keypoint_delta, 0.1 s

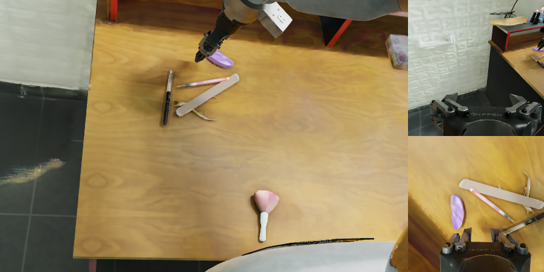R 178 796 632, -17 98 12, -57 0 -82, 37. L -422 566 246, 31 57 76, 93 -1 -37, 102. Camera 849, 20 86 46, 98 -22 0

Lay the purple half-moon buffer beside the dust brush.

R505503504503500504497500497
